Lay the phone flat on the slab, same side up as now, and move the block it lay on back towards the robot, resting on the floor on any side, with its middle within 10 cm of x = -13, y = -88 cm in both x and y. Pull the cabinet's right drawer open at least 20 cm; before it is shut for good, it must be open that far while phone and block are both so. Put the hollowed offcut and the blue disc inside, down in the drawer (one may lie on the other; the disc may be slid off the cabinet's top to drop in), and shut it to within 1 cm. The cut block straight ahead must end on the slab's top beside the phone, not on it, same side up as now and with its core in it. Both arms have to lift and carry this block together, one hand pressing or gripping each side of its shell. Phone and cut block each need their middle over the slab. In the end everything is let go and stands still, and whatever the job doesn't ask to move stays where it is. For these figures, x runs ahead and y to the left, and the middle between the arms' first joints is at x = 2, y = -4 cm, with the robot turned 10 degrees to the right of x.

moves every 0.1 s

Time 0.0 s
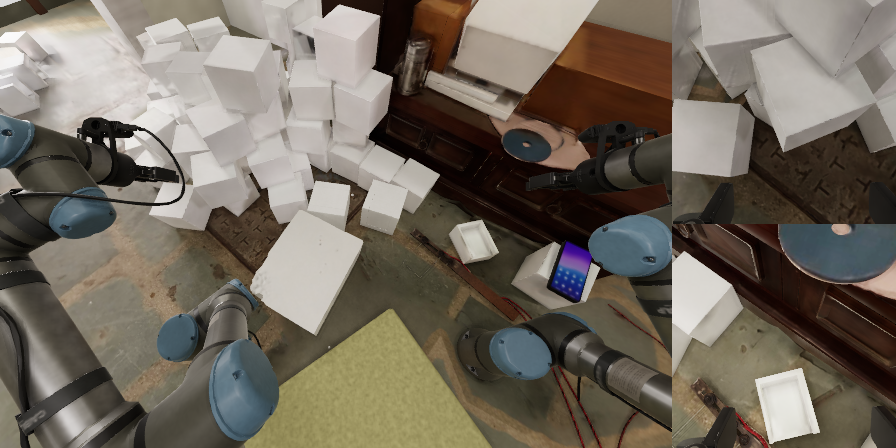C562 R629631346501589545600500497087 L380628358503587549600500494087

R498506502
R493522509499498500500
R486546516497496500500
R481570520495494500500
R478588518495494500500
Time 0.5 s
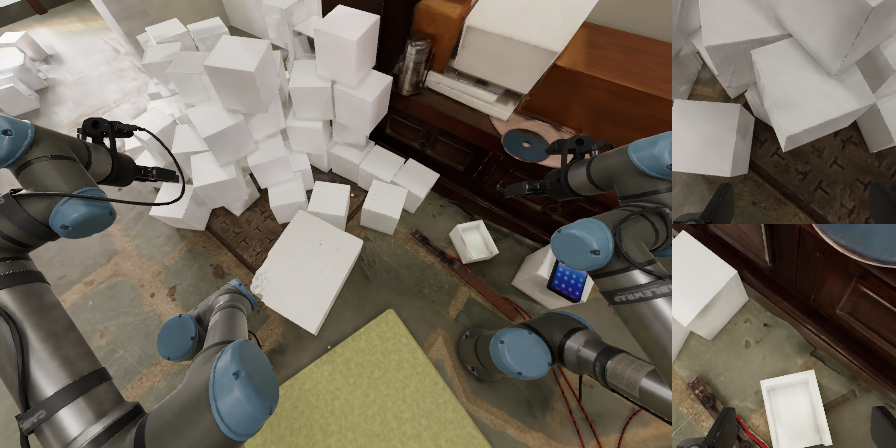C562 R625649352499591542600500502087 L380628358503587549600500494087

R477598511495493499500
R479602501494492499500
R482600490494492499500
R488592482494493500500
R491577478495494500500
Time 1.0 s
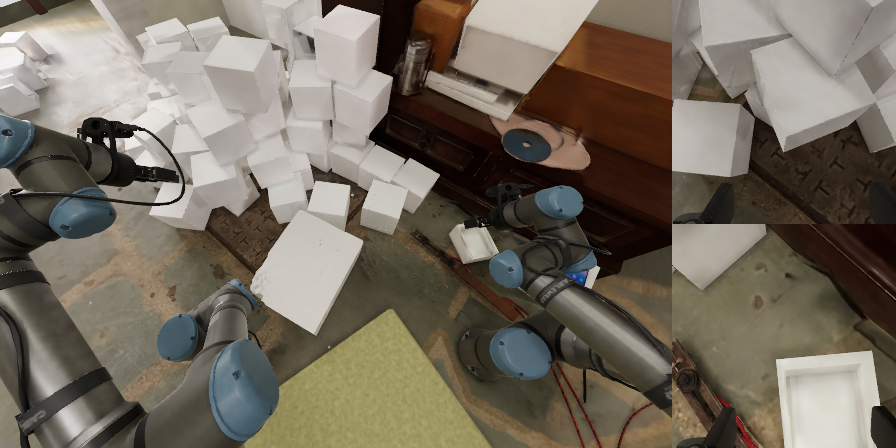C562 R617693350496594533599500514087 L380628358503587549600500494087

R495559479496495500500
R497536485498497500500
R499516493
R500504498
hold
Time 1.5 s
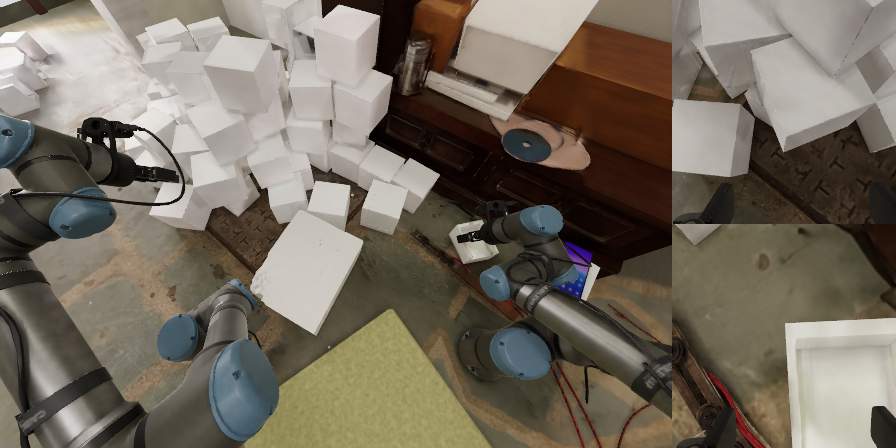C562 R616706345495595531599500517087 L380628358503587549600500494087

hold
hold
R499506500500499500460
R499511501500498500460
R500515501499498500460
R500513501499498500474
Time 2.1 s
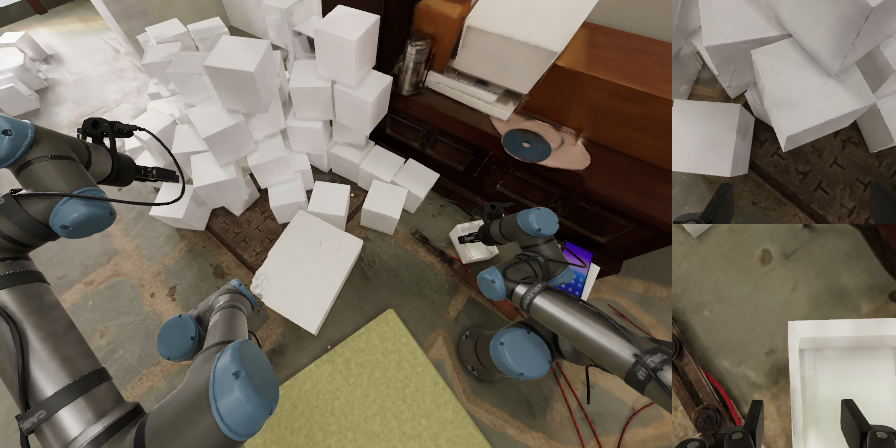C562 R615709345494595530598500519051 L380628358503587549600500494087

R500512501500499500490
R500511501
R500509501500499500500
R500506501
R500504500
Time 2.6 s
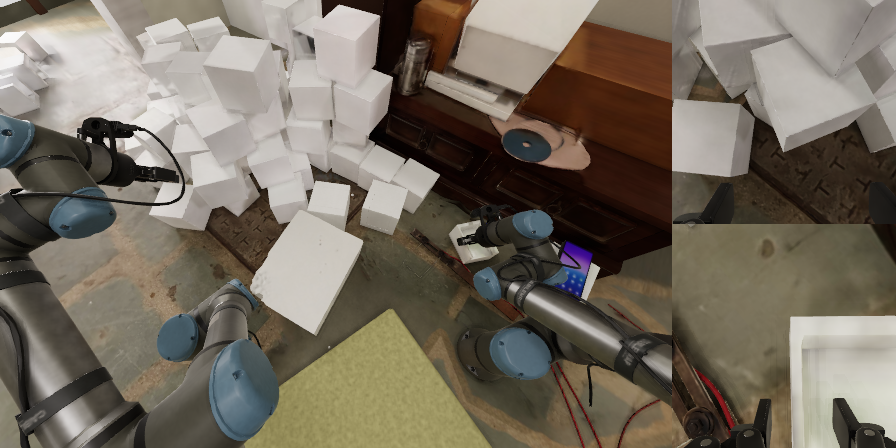C562 R615713346493595530598500521044 L380628358503587549600500494087

R500502500500500500460
R501501500500500500460
R500500500500500500460
R500500500500500500474
R500500500500500500490
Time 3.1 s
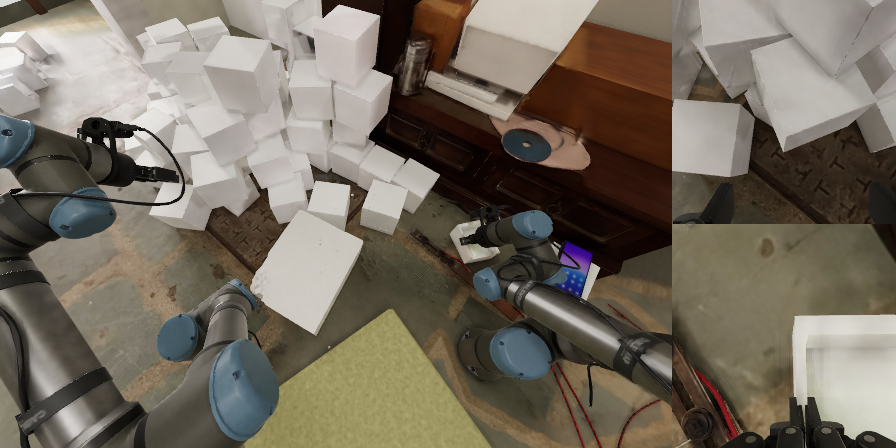C562 R615714346493595530598500521004 L380628358503587549600500494087

hold
R500494500
R500488500
R500482501
R500482501
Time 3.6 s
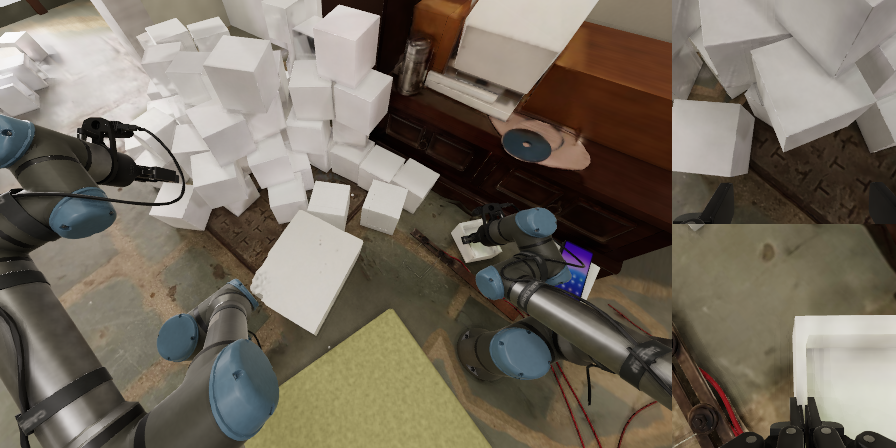C562 R615710346493595530598500521004 L380628358503587549600500494087

R500486501
R500493501
R500498501
hold
hold
R500496502
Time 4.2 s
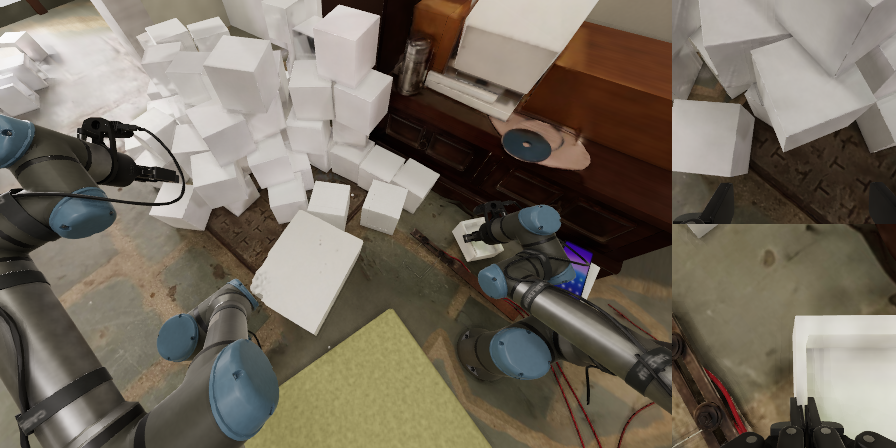C562 R615707346493595530598500521004 L380628358503587549600500494087

R501488505500502500497
R504476509500504500497
R507463512500506500497
R510451513500507500497
R512440511500508500497
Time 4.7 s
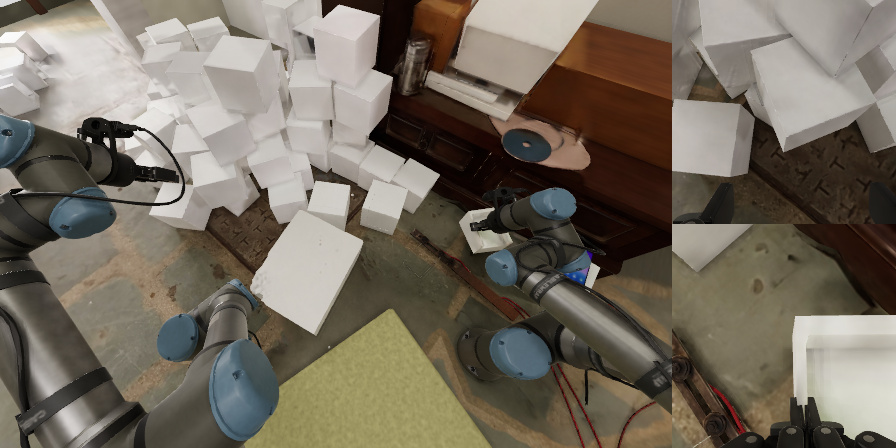C562 R618693350496595530599500514004 L380628358503587549600500494087

R516430507500509500497
R520422500500510500497
R524417492500510500497
R526415483501510500497
R527416474501510500497
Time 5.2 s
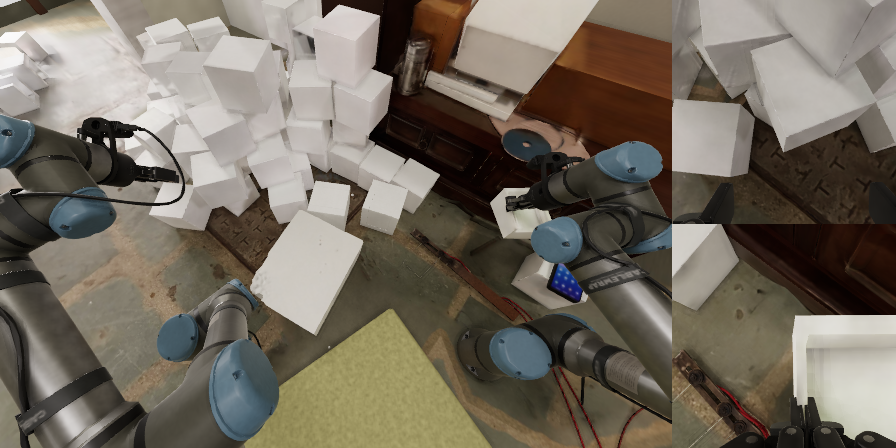C562 R628656347500595531600500498004 L380628358503587549600500494087

R527418466500511500497
R527424459500510500497
R525432456500509500497
R522443456500508500497
R518454461500507500497
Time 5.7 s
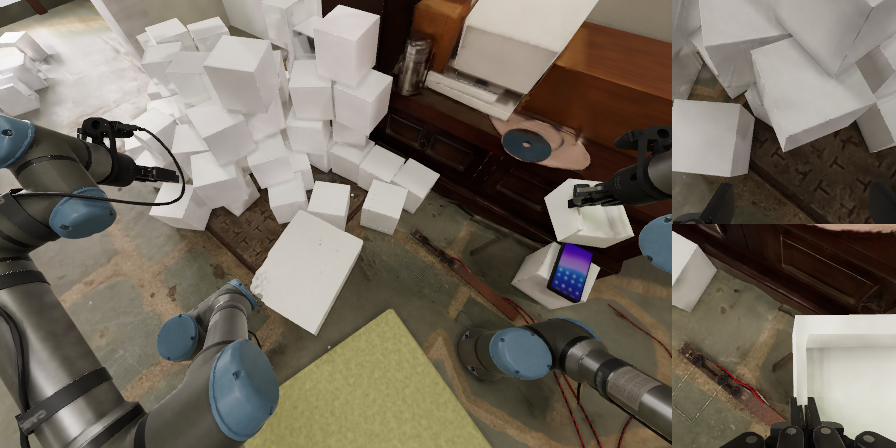C562 R639625329504595530599500484004 L380628358503587549600500494087

R513467468500505500497
R508480479
R504491491
R502498498
hold
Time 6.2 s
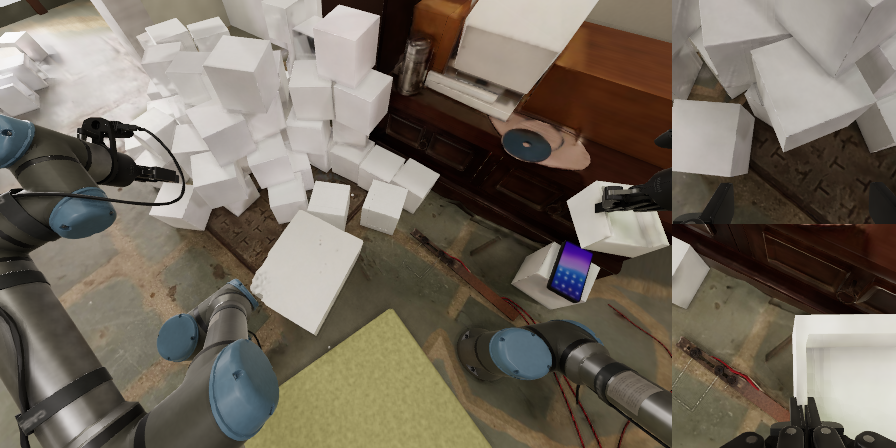C562 R642618322506595530598500481004 L380628358503587549600500494087

hold
hold
R504498506500502500497
R515494524500507500497
R534491548500514500497
R559493568500520500497
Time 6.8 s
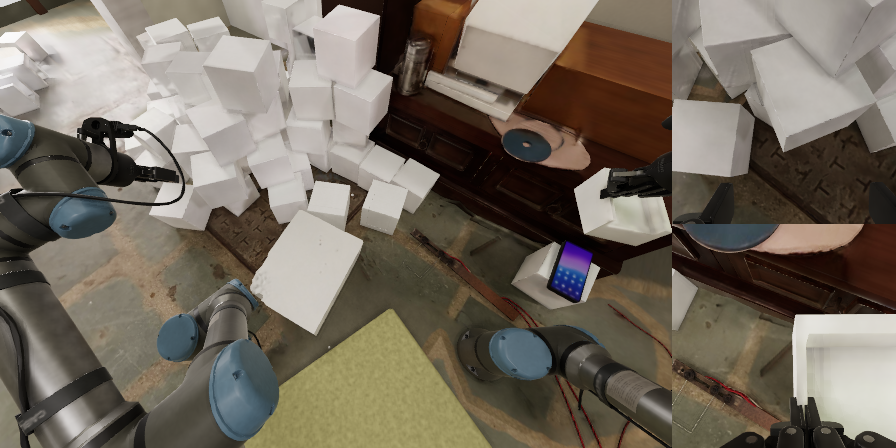C562 R650615333509595529595500470004 L380628358503587549600500494087

R583501576500523499497
R603511572500524499497
R610520558500522500497
R601522540500519500497
R569518522500512500497
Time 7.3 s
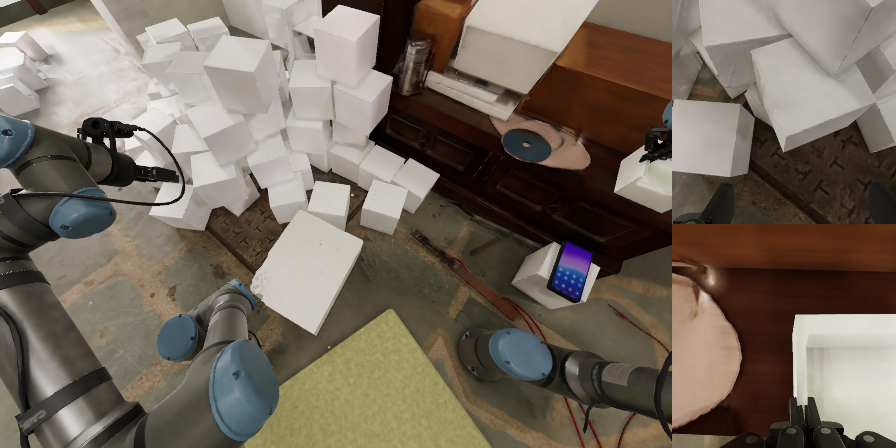C562 R694621360519595525580500440004 L380628358503587549600500494087

R532509508500505500497
R508502501
hold
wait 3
R500506500
R500510500
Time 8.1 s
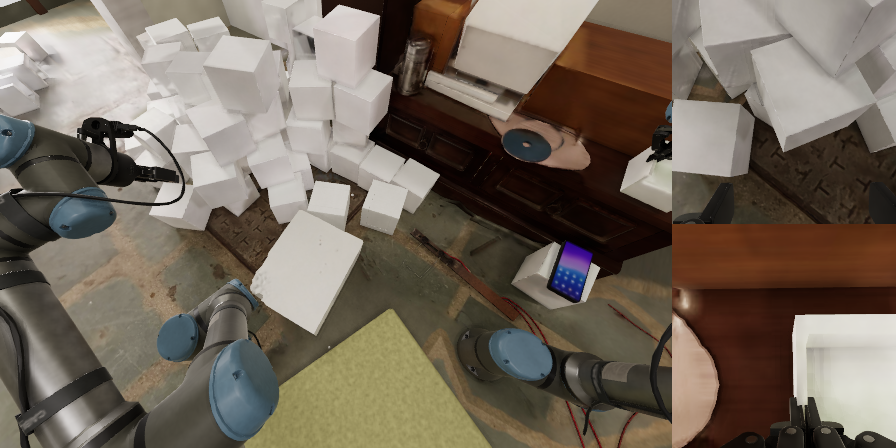C562 R699624361519595524578500438004 L380628358503587549600500494087

R500514500
R499510500
R499507499
R499504499
R500502500500500500540
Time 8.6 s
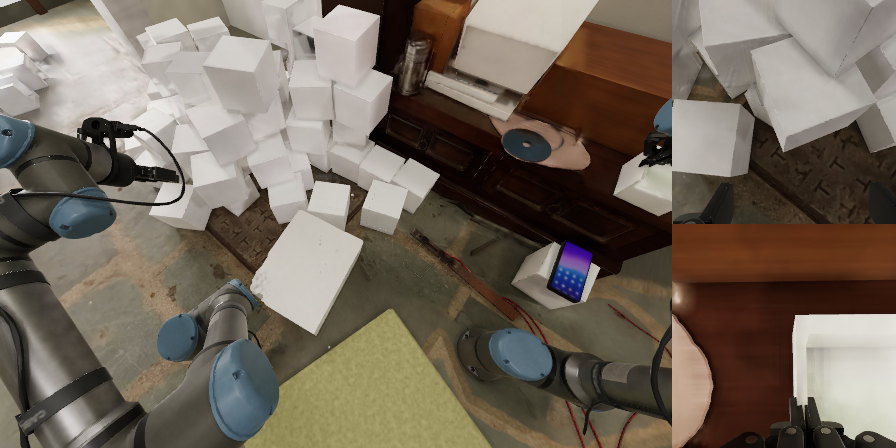C562 R699628361519595524578500438004 L380628358503587549600500494087

R500500500500500500540
R500499500500500500540
R499500500500500500540
R500494500500500500540
R500488500500500500540
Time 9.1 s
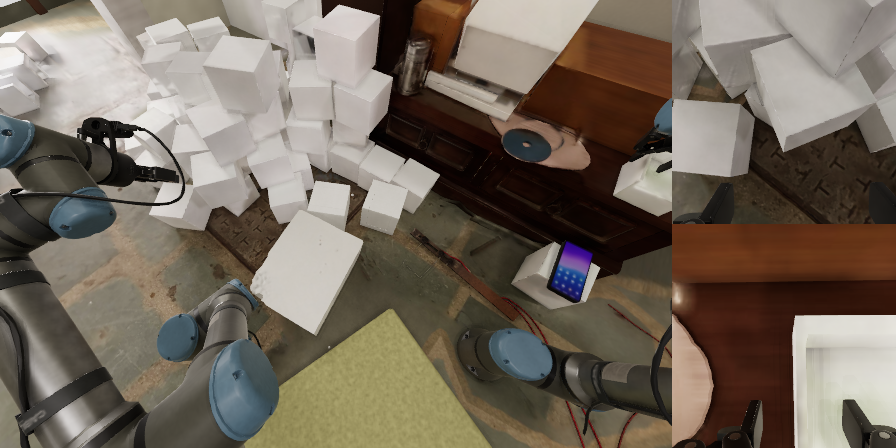C562 R699626361519595524578500438063 L380628358503587549600500494087

R500483500500500500531
R500484500500500500518
R500484500500500500505
R500488500
R500493500
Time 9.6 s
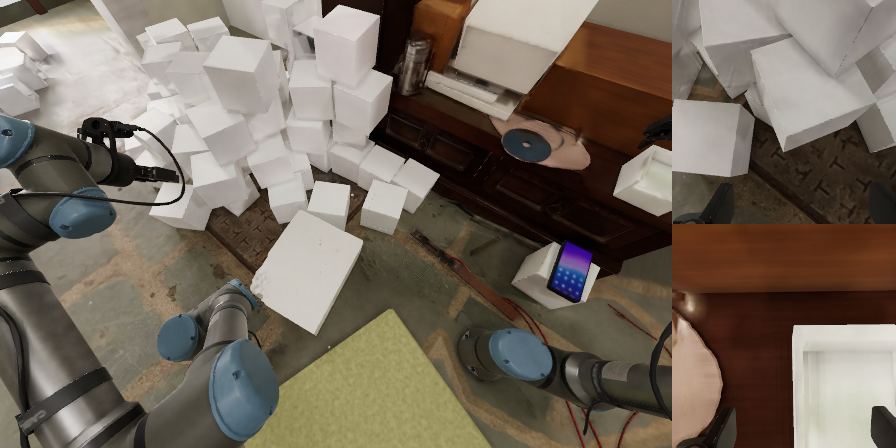C562 R699620361519595524578500438087 L380628358503587549600500494087

hold
hold
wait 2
R488499487
R465497459
R446498433499500501500
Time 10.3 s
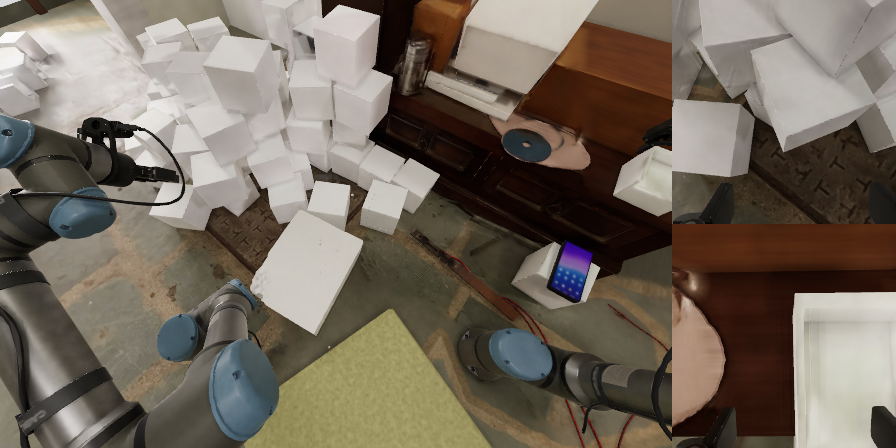C562 R692619352519595524578500437087 L380628358503587549600500494087

R453501437
R476502466
R494502491
hold
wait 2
R500504499
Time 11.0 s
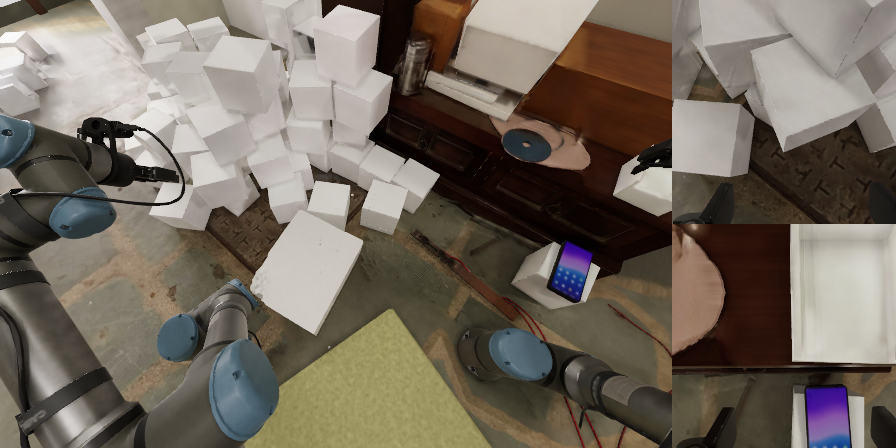C562 R683619340518596523578501437087 L380628358503587549600500494087

R501516495
R502533490
R503550483499499500500
R502563477
R501573470499499501500
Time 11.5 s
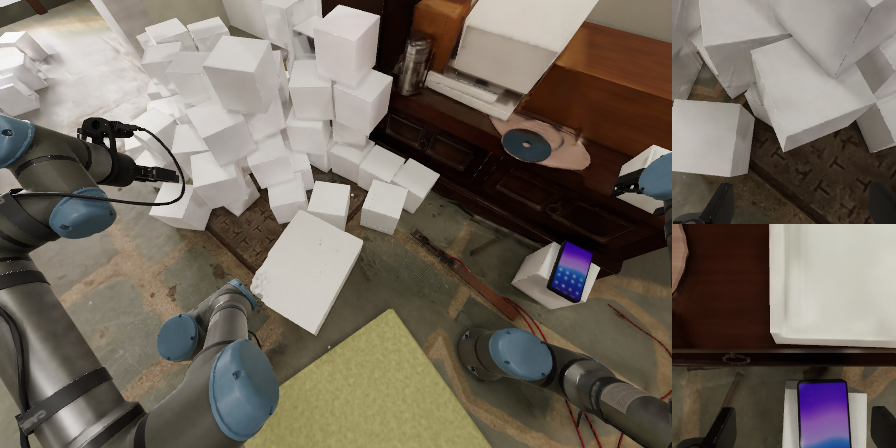C562 R683639333518596522579500438087 L380628358503587549600500494087

R499580465499499501500
R497582461
R495580459499498501500
R493574460
R492564464
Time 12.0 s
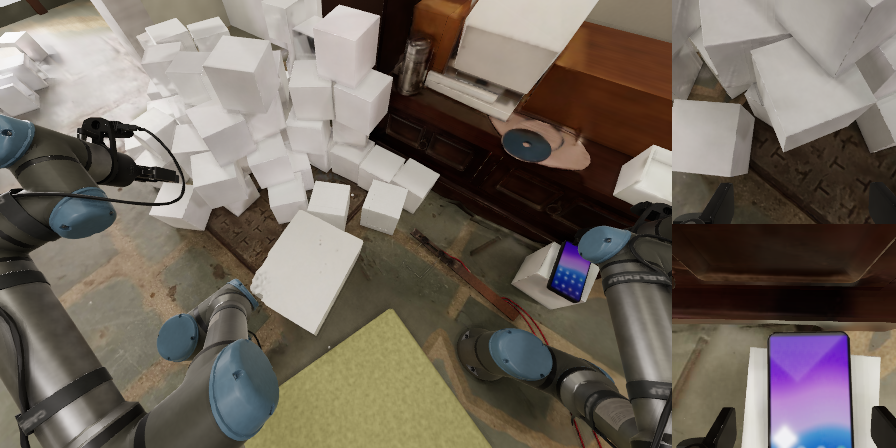C562 R681675316516596521580500440087 L380628358503587549600500494087

R493549471499499500500
R495530481
R498513491
R499503498
hold
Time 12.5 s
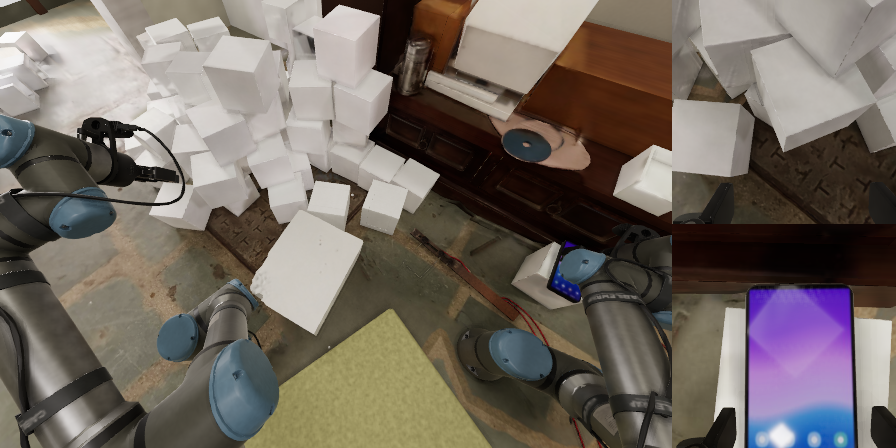C562 R680686310516597521580500441087 L380628358503587549600500494087

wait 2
R500505499
R499509499
R499512499
R500511499
R500511500
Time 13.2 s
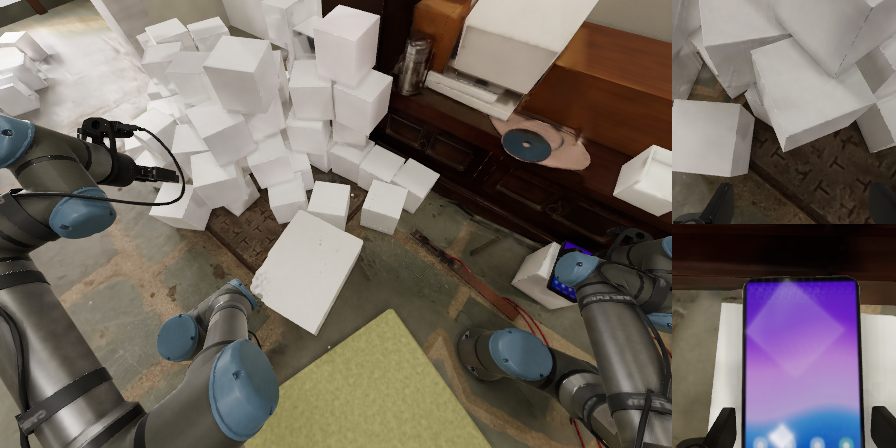C562 R679689309516597521581500441087 L380628358503587549600500494087

R500510500
R500510500
R500510499
R500507499
R500504499
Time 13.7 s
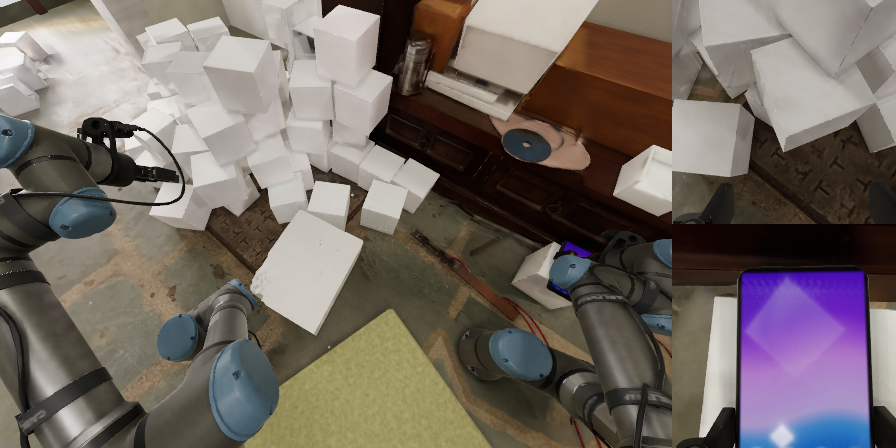C562 R679693309516597521581500441087 L380628358503587549600500494087

R500503500
R500503500500501500460
R500502500500501500460
R500500499500500500460
R500500499500500500460
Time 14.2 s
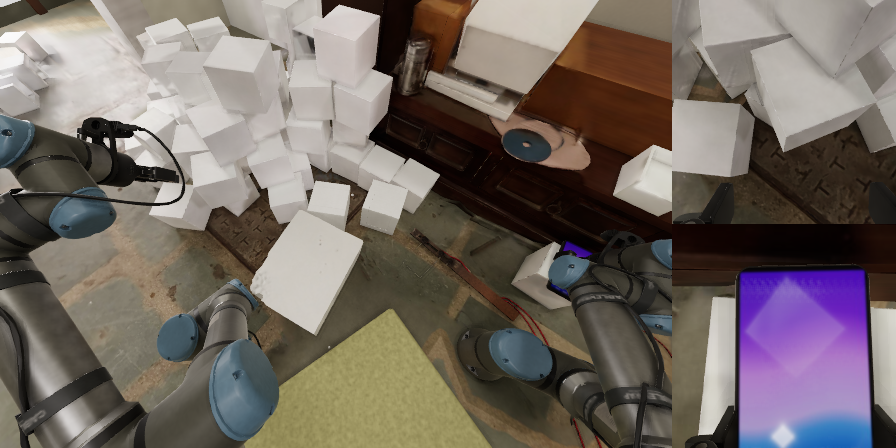C562 R679694309516597521580500440082 L380628358503587549600500494087

R500494499500500500460
R500488500500500500460
R500483500
R500482500
R500486500
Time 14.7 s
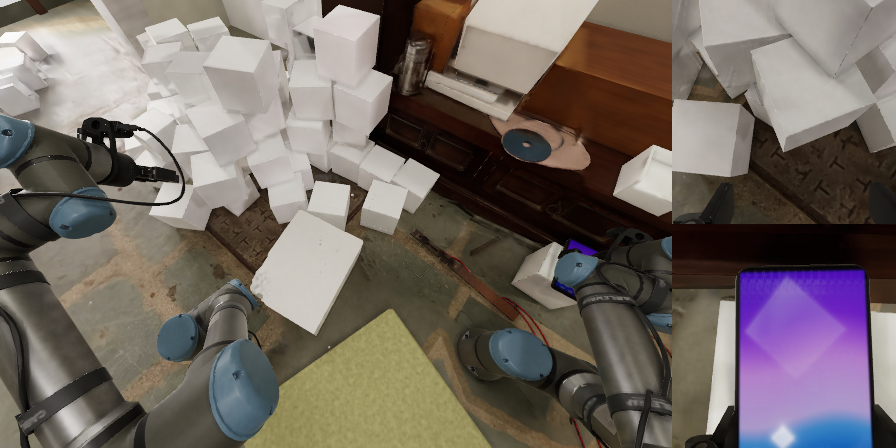C562 R679689309516597521580500440082 L380628358503587549600500494087

R500492501
R500498501
hold
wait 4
R490497502500494500490
R464493504498478500490
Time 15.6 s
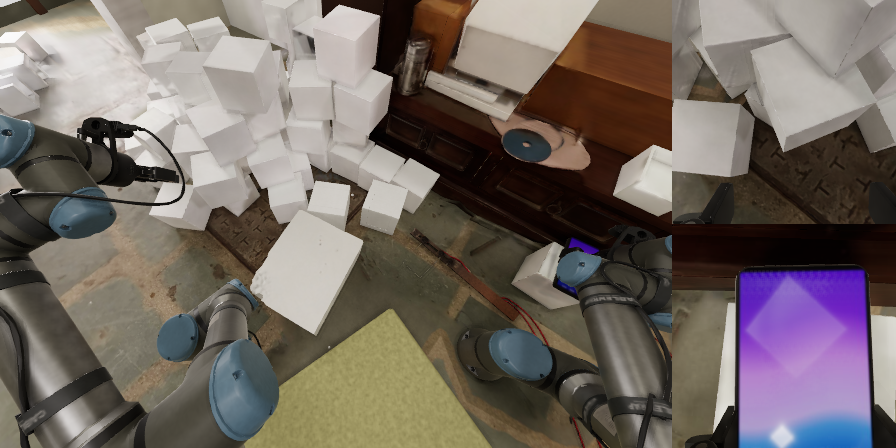C562 R677687310515597521583499445082 L380628358503587549600500494087

R434489502497459500490
R419490494496448500490
R426493487496449500490
R450497486497464500490
R477500492499482500490
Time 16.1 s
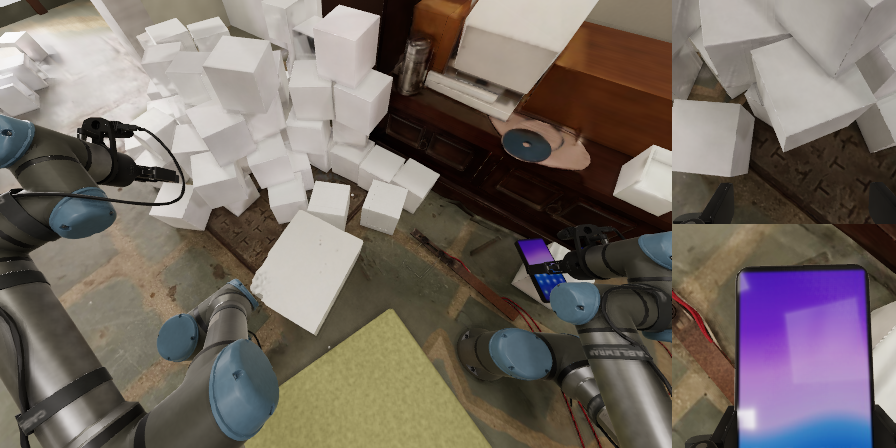C562 R648683307500598522600498508082 L380628358503587549600500494087

R494501497500496500490
R499502499
hold
R500502499
R500502499
R500502499
R500502499
hold
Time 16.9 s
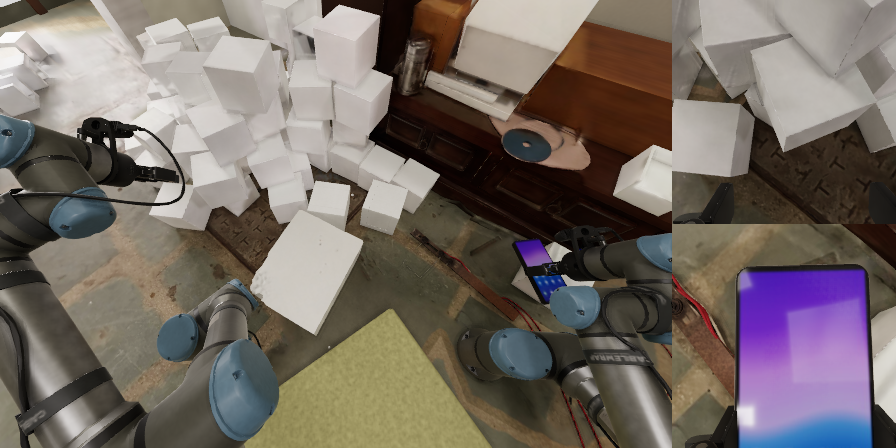C562 R647683307500598522599498510082 L380628358503587549600500494087

hold
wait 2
R498499503499498500490
R491496511499492500490
R480491523499484500490
R467487535500476500490
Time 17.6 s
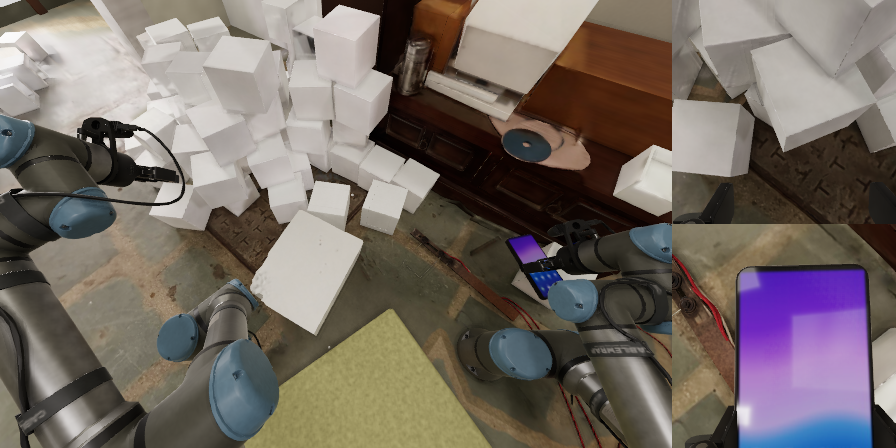C562 R643682312497598520597498523082 L380628358503587549600500494087

R454485545499469500490
R439484552499462500490
R423485555499456501490
R406486553499451501490
R391490547499448501490
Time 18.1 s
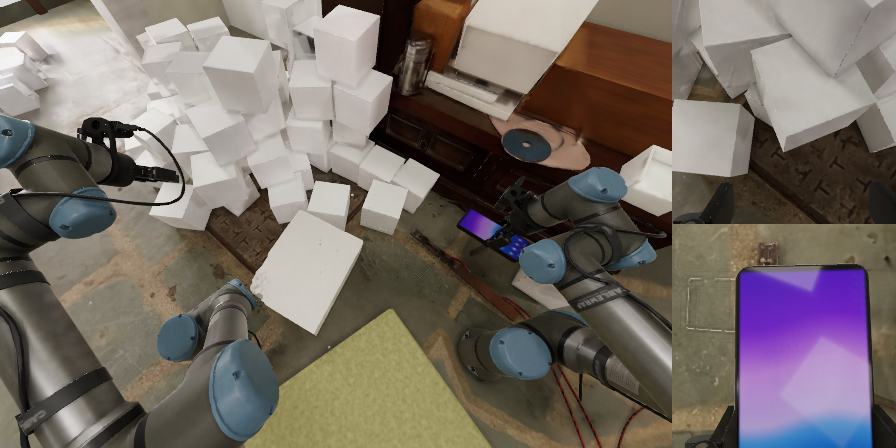C562 R610675335485598512562499578082 L380628358503587549600500494087

R377493537499446501490
R366499524499445501490
R359503508499445501490
R355509491500446502490
R358513474499447503490
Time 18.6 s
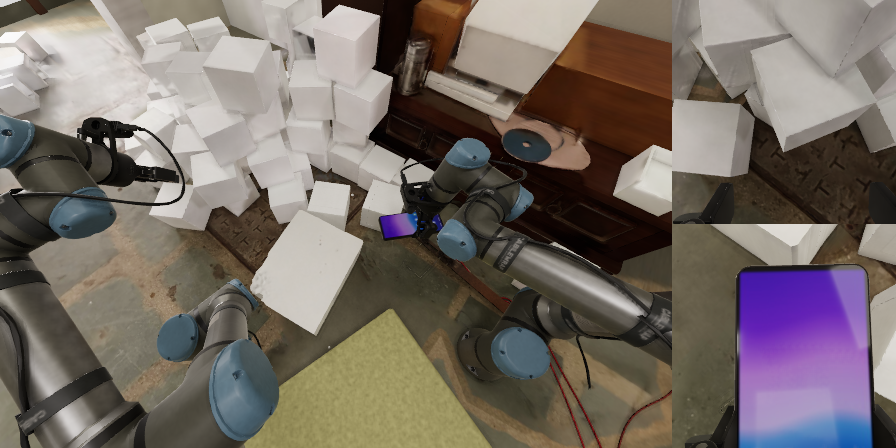C562 R548677342480598495480501598082 L380628358503587549600500494087

R365517459499450503490
R376520447499453503490
R391521440499458503490
R409521439499464502490
R428518445499471502490
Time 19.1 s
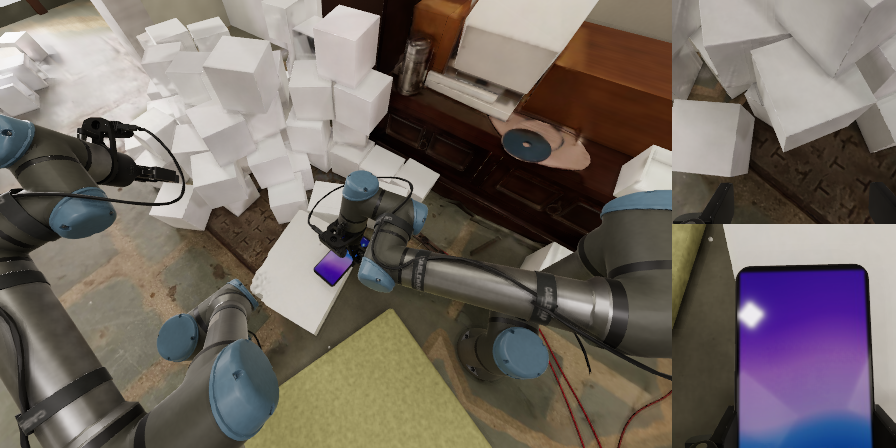C562 R496686317485597481422501563082 L380628358503587549600500494087

R448515456499478502490
R469509472499486501490
R486503487499494500490
R496500497
hold
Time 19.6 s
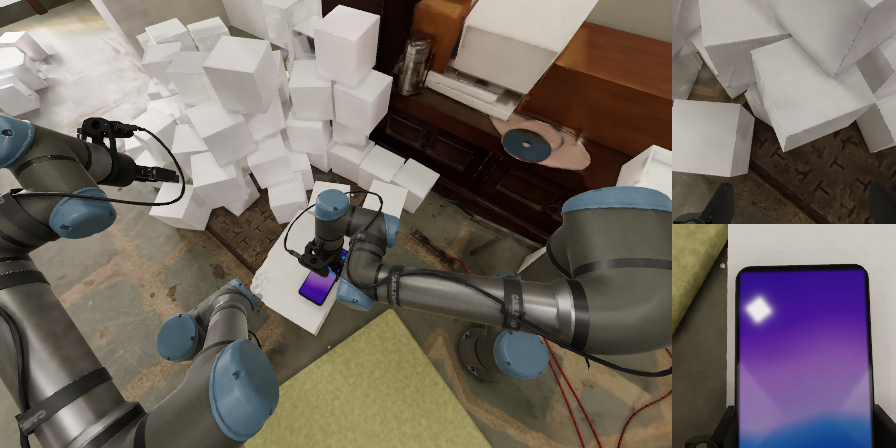C562 R486690308488597477413501549082 L380628358503587549600500494087

hold
hold
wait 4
R500505500 L500500500500500500460
R500511500 L500500500500500500460
R501516500 L500500500500500500460
